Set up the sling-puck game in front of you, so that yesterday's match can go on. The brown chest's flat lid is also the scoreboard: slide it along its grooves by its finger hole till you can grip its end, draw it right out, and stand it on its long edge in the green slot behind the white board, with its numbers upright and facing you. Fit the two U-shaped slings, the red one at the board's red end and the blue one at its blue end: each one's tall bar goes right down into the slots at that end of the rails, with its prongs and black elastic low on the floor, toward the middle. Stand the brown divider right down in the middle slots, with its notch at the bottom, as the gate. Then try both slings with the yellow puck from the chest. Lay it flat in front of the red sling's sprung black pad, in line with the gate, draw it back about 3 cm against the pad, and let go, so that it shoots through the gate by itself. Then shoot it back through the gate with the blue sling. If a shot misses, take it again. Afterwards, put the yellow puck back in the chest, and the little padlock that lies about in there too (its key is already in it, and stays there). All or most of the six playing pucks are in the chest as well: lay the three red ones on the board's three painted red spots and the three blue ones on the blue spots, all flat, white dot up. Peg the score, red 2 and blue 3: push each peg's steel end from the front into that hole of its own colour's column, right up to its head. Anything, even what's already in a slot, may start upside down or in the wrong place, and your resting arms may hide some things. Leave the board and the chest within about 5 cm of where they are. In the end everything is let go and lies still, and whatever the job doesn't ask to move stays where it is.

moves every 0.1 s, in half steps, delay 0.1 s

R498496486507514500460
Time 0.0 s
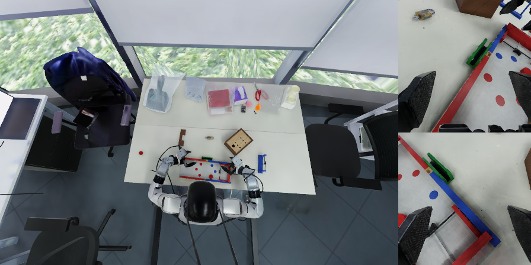C571 R543771294437560550572521566083e575744224 L492770300587542524540467414084e438752247

R495490469516528499460
R492480460522536496463
R490470461526536494483
R492470460523538494493
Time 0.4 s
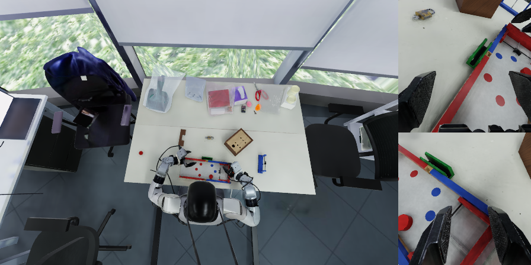C571 R542770287449556566584516551034e568745212 L492770300587542524540467414084e438752247

R494472457523540494500
R495476462519534494500
R491480467516526494500
R485480465514524498500
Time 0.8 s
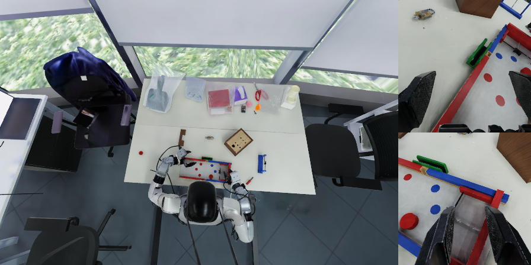C571 R544769279470553579594505532033e561738197 L492770300587542524540467414084e438752247

R482476460515530506500
R492484445512538504500
R500488441510540502500
R499494456507528500500
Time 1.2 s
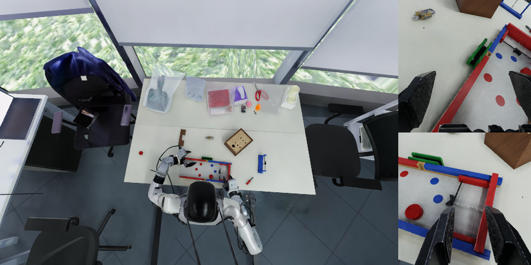C571 R544768269489549587599504511033e561724190 L492770300587542524540467414084e438752247

R499504463504518498500
R501510464501516498500
R504514459498520499500
R501512467500516500500
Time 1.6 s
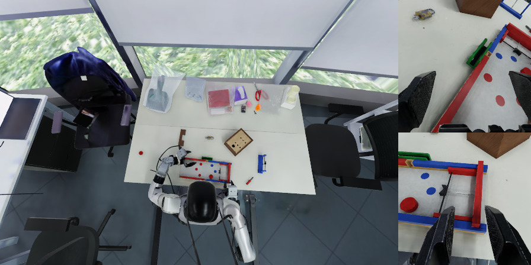C571 R546769263500547588600500499033e553720186 L492770300587542524540467414084e438752247

R500510473499512502500
R496508478499508502500
R498510486498508503500
R497512493498508503500
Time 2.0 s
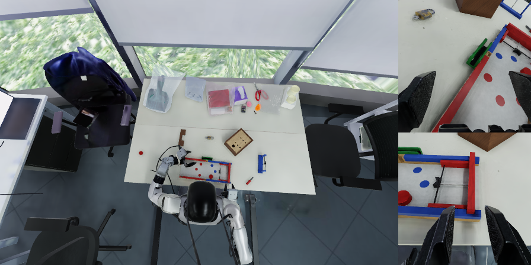C571 R547771260506546588600499493033e549719184 L492770300587542524540467414084e438752247

R498514499498506503500
R498518499498506503500e502514504
R497518498498506503500
R495512494498504503500
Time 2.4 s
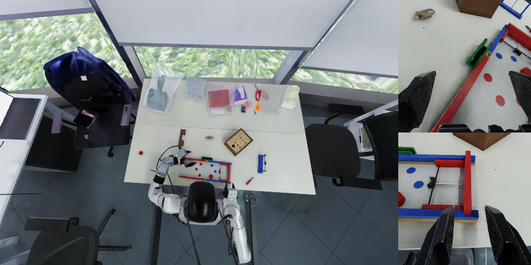C571 R548773262509546589600498490033e549721185 L492770300587542524540467414084e438752247

R493506493497504505500
R492502494
R492502494
R492500494
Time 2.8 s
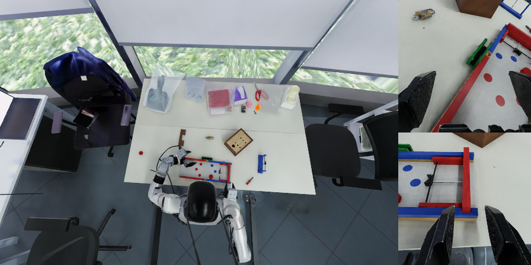C571 R548773261510546588599498490033e549722185 L492770300587542524540467414084e438752247

R492500494
R491500496
R492500494
R490500493
R492500494
R492500494
R492500494
R492500494
R492500494
R492500497
R494500498
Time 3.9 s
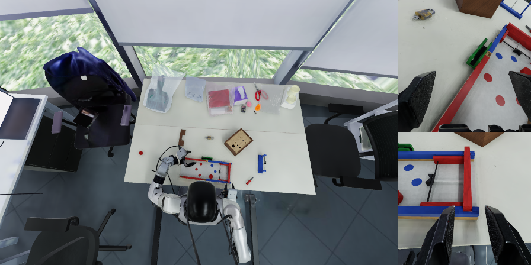C571 R547773261509547588599500489033e549722185 L492770300587542524540467414084e438752247

hold
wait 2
R500506510
R502508521501500498500
R503508527
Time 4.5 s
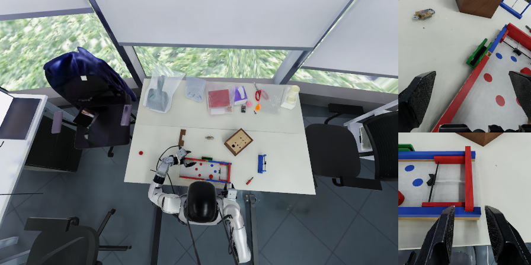C571 R547774263510546588599500489033e549723185 L492770300587542524540467414084e438752247

R503510520
R503508517
R504508515
R505506511
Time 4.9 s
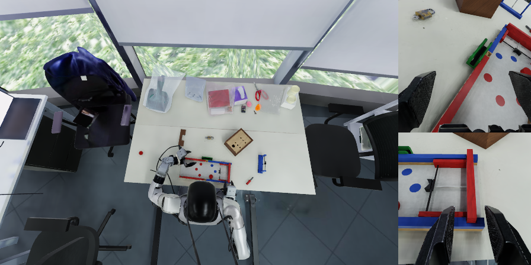C571 R547775266509546588599499490033e550728186 L492770300587542524540467414084e438752247

R504506512
R504506512
R504506512
R503504507
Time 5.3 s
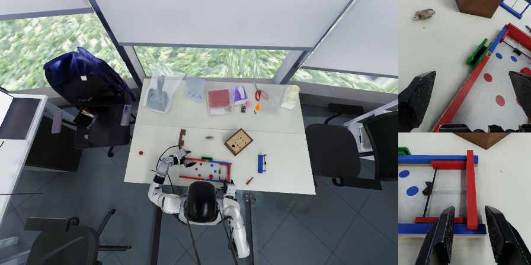C571 R548776268509546588599499490033e550730187 L492770300587542524540467414084e438752247

R502504504
hold
hold
hold
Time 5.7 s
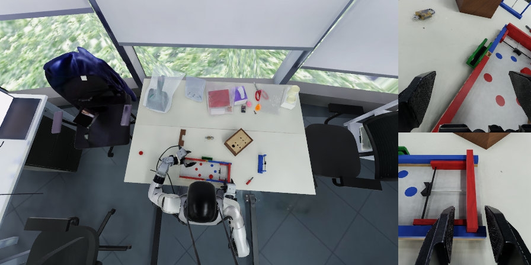C571 R548776268510546588599499489033e550731188 L492770300587542524540467414084e438752247

hold
hold
hold
R502500501500502500467
R500498500500502500467
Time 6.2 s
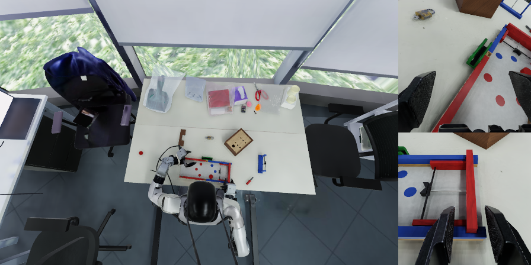C571 R548777268510546588599499489014e550731188 L492770300587542524540467414084e438752247

R500498500500500500482
R498498499500500500491
R498498499500500500491
R498498499500500500491
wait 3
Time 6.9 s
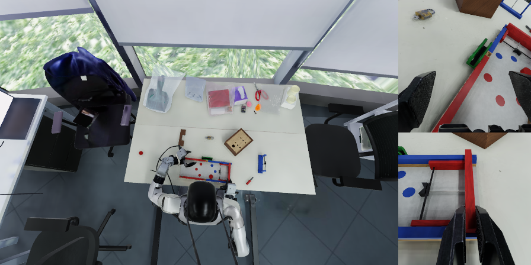C571 R548777268511546588599499488010e550731188 L492770300587542524540467414084e438752247

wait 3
R500494500
R500488500
R500484500
R500482503
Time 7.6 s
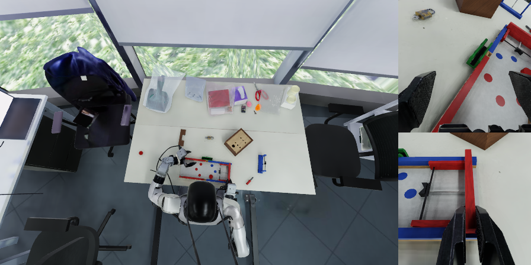C571 R548775268511547588599499488010e550729187 L492770300587542524540467414084e438752247

R500482503
R500482503
R500482503
R500480503
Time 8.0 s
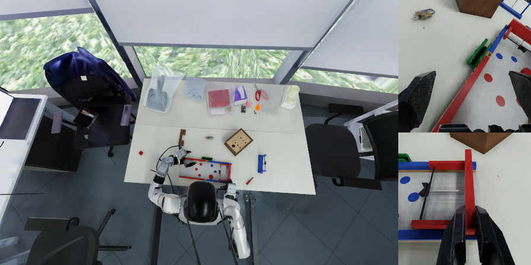C571 R548772268511547588599499488010e550728187 L492770300587542524540467414084e438752247

R502480501
R502486501
R502492504e512496504
R502498504e512500504
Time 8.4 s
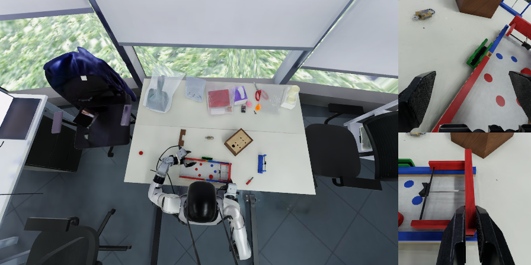C571 R548770268511547588599499488010e551726186 L492770300587542524540467414084e438752247

hold
hold
hold
R501486506506496499491 L496498499513508506460
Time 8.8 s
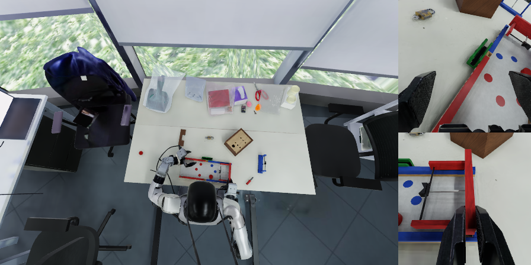C571 R548770268511547588599499488010e553726187 L492770300587542524540467414084e437751247

R501476508507490500491 L490496500524514512460
R502466518516478499491 L487494501535520517462
R502464528521470498491 L486494500536522518481
R501466533525466496491 L486496500538524519492
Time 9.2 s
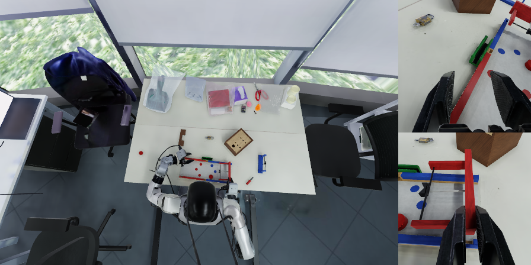C571 R547766271500540591600499500010e556725188 L490769301586545523533485407035e436750247

R500470534525464493491 L487496498538524519500
R496470534526462491491e547508531 L488496499536524518500
R493472534526462491491e545512534 L488496499536524518500
R493472534524464490491 L488496499536524518500
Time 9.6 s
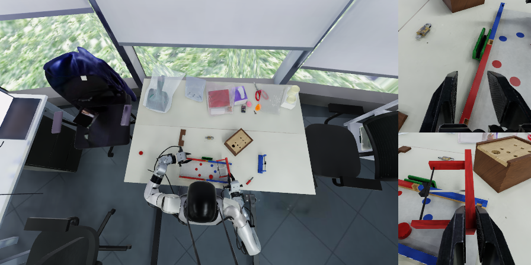C571 R545760278476526594596493526010e564727193 L488767300584549521517511402034e433747246

R493474534524466490491 L488496499536524518500
R491476533525464486491 L490496498535526520500
R490478535523464484491 L490498498535526520500
R489478534523466482491 L491496499535526520500
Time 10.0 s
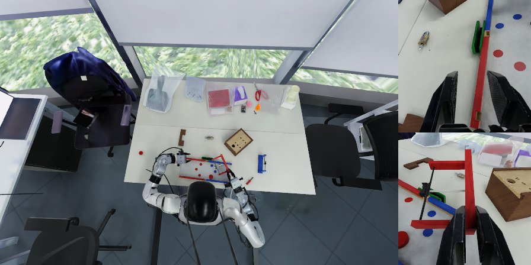C571 R542756283456515589587482546010e570731201 L486767300582554519500532405034e432745247

R487478535523466482491 L491496499535524520500
R485478536524466480491 L491494499535524520500
R485482536523466477491 L491494499537526521500
R483482535522468476491 L494494498537526521500
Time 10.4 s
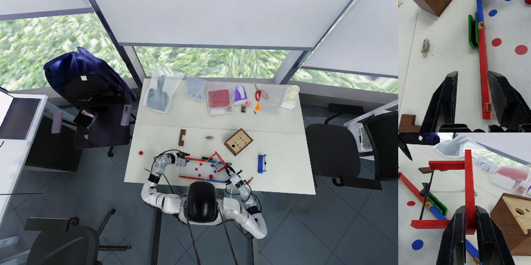C571 R538753289439509579573467560010e575734210 L485766299578559518482550415034e431744247

R480486535521470473491 L492496497536526523500
R477486536522470472491 L492496497533524523500
R476486537522472472491 L494494498533526523500
R475486539522472469491 L496494499533526523500
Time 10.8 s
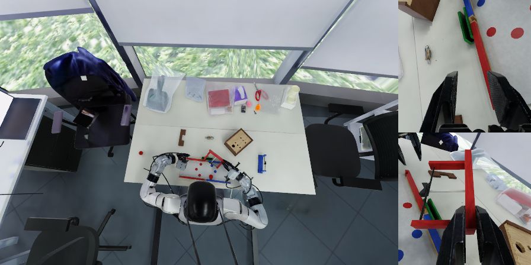C571 R533750294427510568556451567010e578737219 L484765299574565519465561428034e430742248

R474486540523474467491 L494496498534526524500
R473490542521476466491 L494496498534524524500
R473492542523478464491 L496494499534524524500
R472492544521482463491 L497492500532524525500
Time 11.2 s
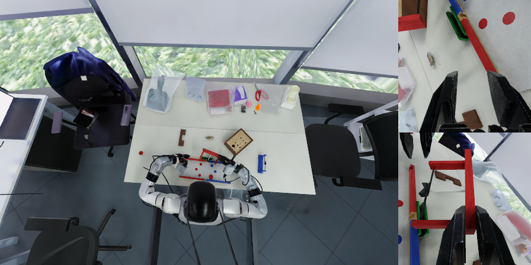C571 R526748300418515555533434567010e579738231 L484765298568571521447567448034e429740249

R471490545524484463491 L496494499532524525500
R467490547522486462491 L497494498530524526500
R464490551523486460491 L497496498532524527500
R459490552523490460491 L497494500532522527500
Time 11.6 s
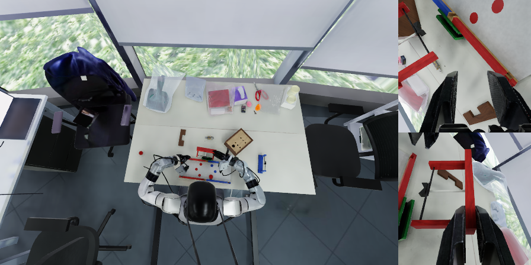C571 R518747307416527547508421561010e577738243 L484764298560576525431565469034e428738250

R458492553525492461491 L496496499531522529500
R453494553525496461491 L497494500529522528500
R452494554525498461491 L497494500528522530500
R473492542518502474491 L497494500527520531500
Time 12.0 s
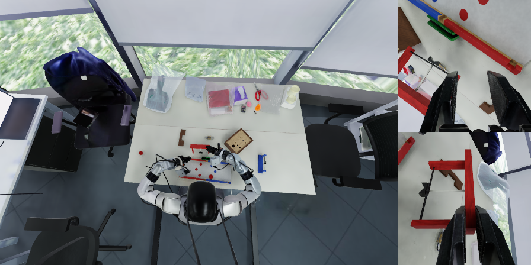C571 R507748313420540544485415550010e573738254 L484763297552580531418557492034e428737252

R495488528511504488491 L496496502529520532500
R511486520505506496491 L496496502529520532500
R508476520507506500491 L496496502529520532500
R508474520507506500491 L498494503526520533500
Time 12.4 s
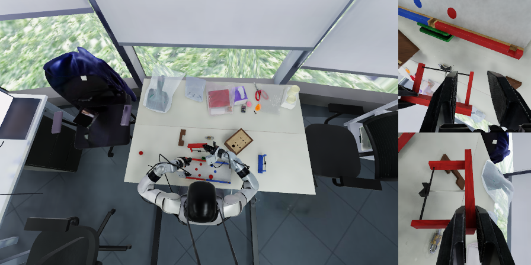C571 R506750314423545544480416550010e571738258 L485761297542582539409541512034e429735255

R508472520509504501491 L498494503526520533500
R505472518509504501491 L498496503526518533500
R505472518508504503491 L499496502526518533500
R506472519508504503491 L502494504526518533500
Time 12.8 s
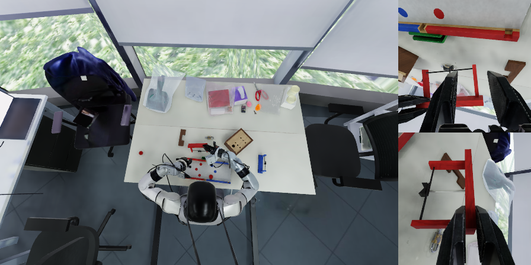C571 R506750314423545545480416550010e571738258 L485760297532582548406520528034e430733259

R505470518510504502491 L501494506526518533500
R506470519510504502491 L501496506525518534500e511474530
R506470519510504502491 L501494506525518534500e510468531
R505472518508504503491 L500494507525518534500
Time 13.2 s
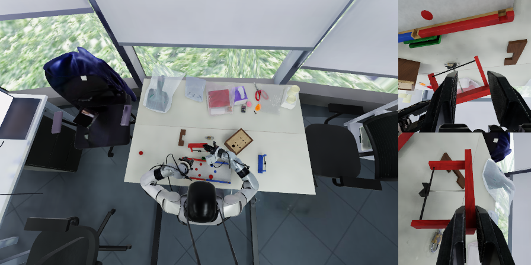C571 R506750314423545545480416550010e571738258 L486757298523578558409496542033e433731264

R506472519508504503491 L504498505523516533500
R506472519508504503491 L504494508525518534500
R506472519509504501491 L505490511525518534500e523470533
R506472516509504501491 L501488513525518534500e520454534
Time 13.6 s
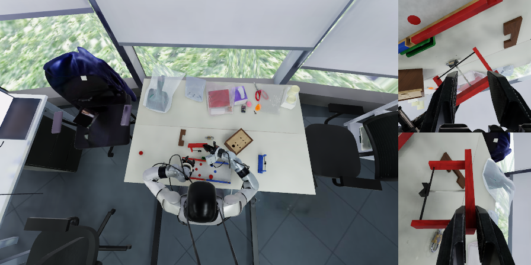C571 R506750315423545545480416550010e571738258 L488755299516573567418472551033e437727270

R506472516509504501491 L502492511524516536500
R505470518510504502491 L502494511522516535500
R506472519509504501491 L505492513523516533500
R506472519508504503491 L505494513521518532500
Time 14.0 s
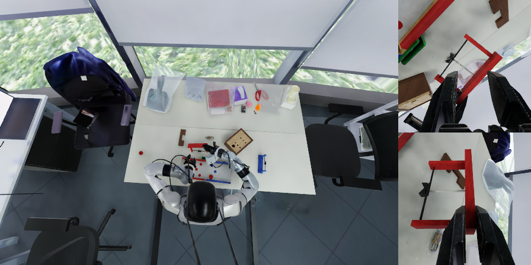C571 R506750314423545545480416550010e571738258 L490752300511565576433449554033e441718276

R506472519508504503491 L506492516524518532500
R506472519509504501491 L508488520524520532500
R506472519509504501491 L509484521524520532500
R506470519510504502491 L512482525523522531500
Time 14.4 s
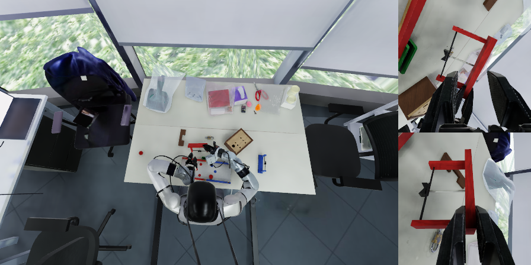C571 R506750314423545545479416550010e571738258 L492750302512556582452431554033e447710279

R505470518510504502491 L514478529524524529500
R505470518509504501491 L515476530523526526500e520462502
R506472516508504503491 L515474530523524523500e518460498
R507472517508504503491 L512480525519516518500
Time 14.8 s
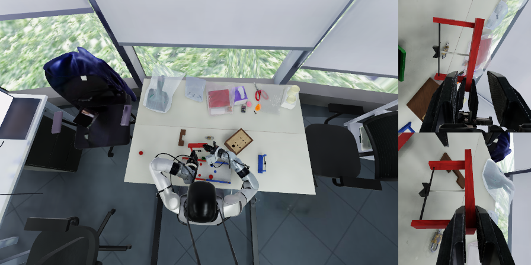C571 R506750314423545545479416550010e571738258 L495746306517547586473418550033e450705280

R505472518509504504491 L507494522512508511500
R506472519509504501491 L506496523508504506500
R506472519509504501491 L505496528508502503500
R507472517509504501491 L505498528506502502500
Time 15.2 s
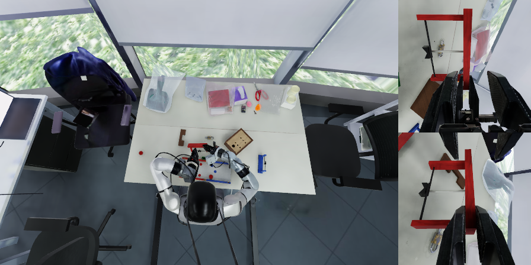C571 R506750314423545545479416550010e571738258 L496746308519545587480415549033e452702280

R507472517508504503491 L506496526506502502500e506492499
R507472517508504503491 L504496522506502502500e506490499
R506472519509504501491 L502494518506500502500
R508472520509504501491 L502494514
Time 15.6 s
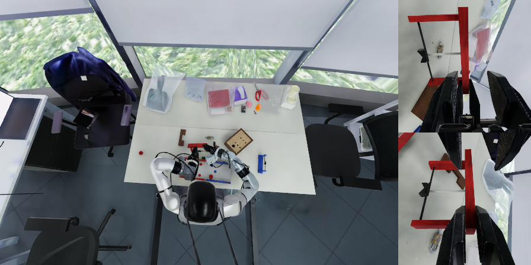C571 R506750314423545545479416550010e571738258 L497747310520545587483414549033e452702280

R508472520509504501491 L502490511506498499500
R508472520509504501491 L502490511506498499500
R506472519509504501491 L502490511506498499500
R507472517508504503491 L502490511506498499500
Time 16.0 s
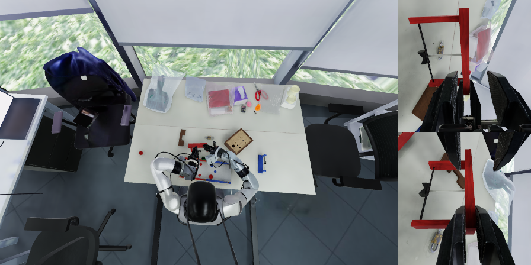C571 R506749315423545545479415549010e571738258 L497747310520545587483414549033e452702280

R507478515508504503491 L502490511507498497500
R505480513506504502491 L500490510507498497500
R506482512506504502491 L501490508
R506482512506504502491 L500492507
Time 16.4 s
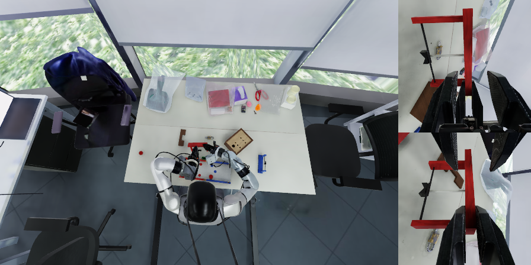C571 R506749315423545545480415549010e571737258 L497747311520544588483414547033e452702280

R506482512506504502491 L500494507
R506482512506504502491 L501494506
R506482512505504503491 L501494506
R506482512505504503491 L501494506
R506482512506504502491 L501494506
R506482512506504502491 L501494506
R505482511506504502491 L499496504
R505482511504504501491 L499496504
R506482512 L499496504
R506482512 L499496504
R505482511506502502491 L499496504
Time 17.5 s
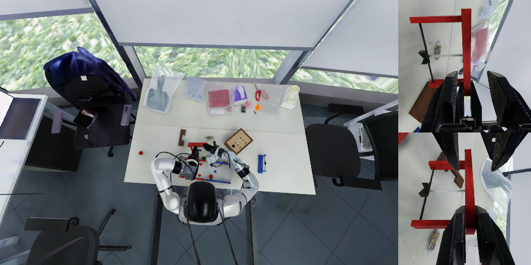C571 R506749315423545546480415549010e571737258 L497747311520543588483413547033e452702280

R505480513506502502491 L499496504
R505480513506502502491 L499496504
R505482513506504502491 L500498503
R505482511506504502491
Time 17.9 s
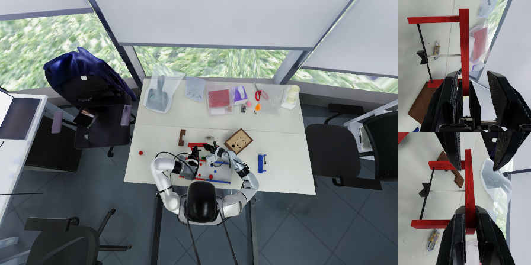C571 R506749315423545546480415549010e571737258 L497746312520543588482413546033e452702280

R505480511506504502491
R505482511506502502491
R506482512506504502491
R506482512506504502491
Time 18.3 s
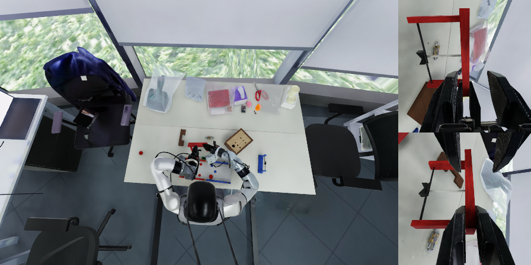C571 R506749315423544545480415549010e571737258 L497746312520543588482413546033e452702280

R505482513505504503491
R506482512505504503491
R506482512506504502491
R506482512506504502491
R505482511506502502491
R505482511
R506482512
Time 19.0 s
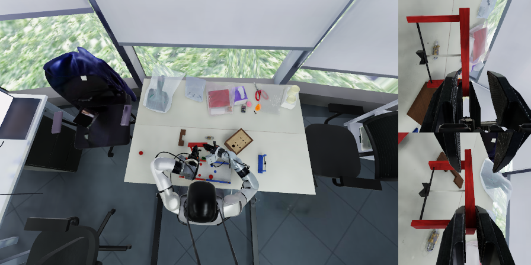C571 R506749315423544545480415548010e571737258 L497746312520542588482413546033e453702280

R505484513504504501491
R505482513504504501491
R505482513504504501491
R505482511506504502491
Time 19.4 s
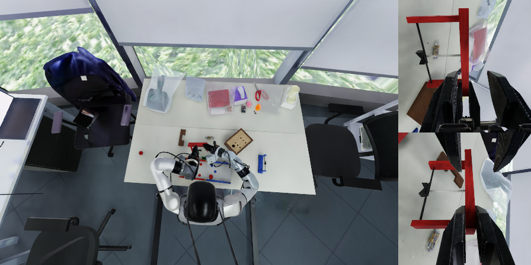C571 R506749315423545546480415549010e571737258 L497746312520542588482413546033e453702280

R505482511506504502491
R505482511506502502491
R505482511506502502491
R506482512506502502491
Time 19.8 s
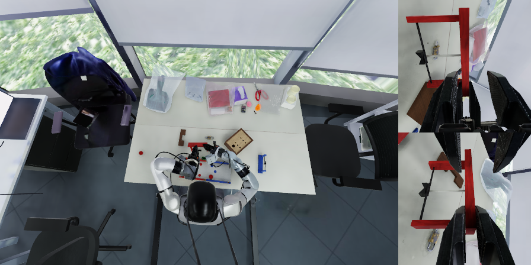C571 R506749315423544545480415549010e571737258 L497746312520542588482413546033e453702280

R505482513506504502491
R505482513506504502491
R505482513506504502491
R505482513505504503491
R506482512503504502491
R506482512503504502491
R506482512506504502491
R504482512506504502491
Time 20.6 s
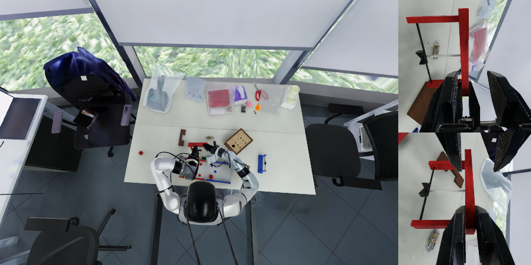C571 R506749315423545546480415549010e571737258 L497746312520543588482413546033e453702280

R504482512506504502491
R505482511506502502491
R503482510506502502491
R503482510506502502491
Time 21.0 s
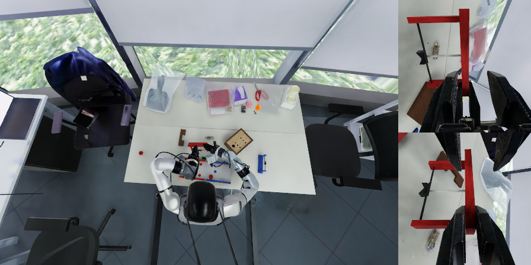C571 R506749315423544546480415548010e571737258 L497746312520543588482413546033e453702280

R505482513506504502491
R505482513505504503491
R505482511505504503491 L501510508497498500500
R505482511 L504518515496498499500
R505482511 L505524518497496498500
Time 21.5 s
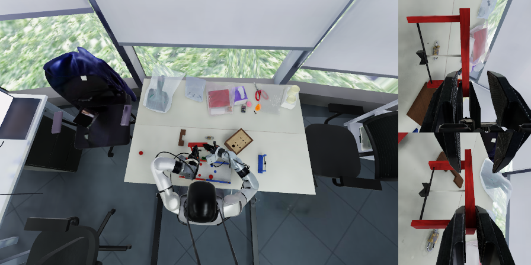C571 R506749315423544546480415549010e571737258 L497747313519544588482414547033e453702281

R504482512504502501491 L502516511
R504482512504502501491 L502512511
R505486511 L502508514
R504488508 L503510517
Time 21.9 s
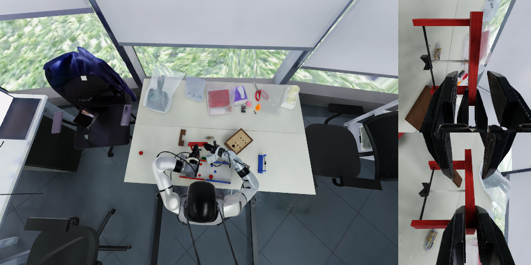C571 R506748316423544546480415548010e571737258 L498750315518544588480414547033e454704281

R503488507 L502508511
R503488507 L502508511
R503488507 L504508512
R503488507 L504508512
